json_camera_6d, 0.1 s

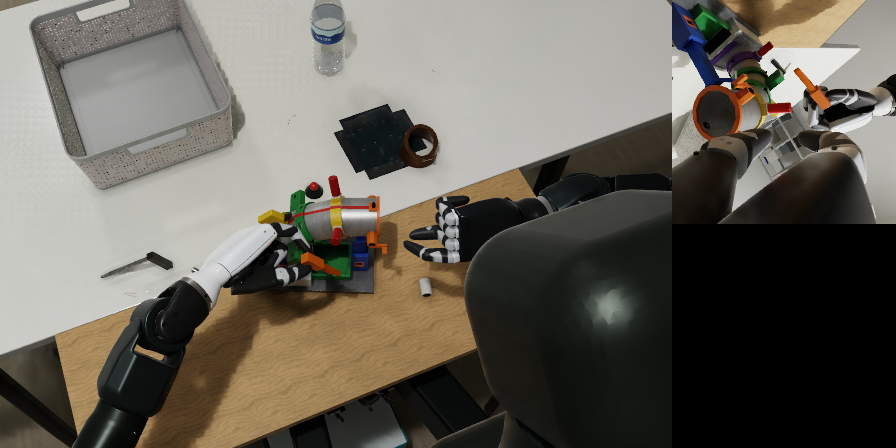R 100 22 979, -88 14 46, -37 43 -82, 20, tips -21 55 216, -14 92 210, -21 60 145, -42 70 137, -64 81 133. L -35 52 991, 98 10 19, 0 -88 47, 13, tips 25 100 183, 18 136 181, 26 99 132, 45 106 120, 66 117 112. Camera 1107, 0 -48 -88
{"right": {"position": [0.100, 0.022, 0.979], "rotation": [0.312, 0.891, 0.330, -0.365, 0.433, -0.824], "gripper": 0.020, "thumb": [-0.021, 0.055, 0.216], "index": [-0.014, 0.092, 0.210], "middle": [-0.021, 0.060, 0.145], "ring": [-0.042, 0.070, 0.137], "little": [-0.064, 0.081, 0.133]}, "left": {"position": [-0.035, 0.052, 0.991], "rotation": [-0.219, 0.462, 0.860, 0.000, -0.881, 0.473], "gripper": 0.013, "thumb": [0.025, 0.100, 0.183], "index": [0.018, 0.136, 0.181], "middle": [0.026, 0.099, 0.132], "ring": [0.045, 0.106, 0.120], "little": [0.066, 0.117, 0.112]}}

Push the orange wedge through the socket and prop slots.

{"right": {"position": [0.110, 0.016, 0.989], "rotation": [0.258, 0.951, 0.172, -0.410, 0.269, -0.872], "gripper": 0.029, "thumb": [-0.021, 0.056, 0.216], "index": [-0.014, 0.092, 0.210], "middle": [-0.021, 0.060, 0.145], "ring": [-0.042, 0.070, 0.137], "little": [-0.064, 0.081, 0.133]}, "left": {"position": [-0.041, 0.056, 0.997], "rotation": [-0.363, 0.364, 0.858, 0.007, -0.919, 0.393], "gripper": 0.000, "thumb": [0.025, 0.100, 0.183], "index": [0.018, 0.136, 0.181], "middle": [0.026, 0.099, 0.132], "ring": [0.045, 0.106, 0.120], "little": [0.066, 0.117, 0.112]}}
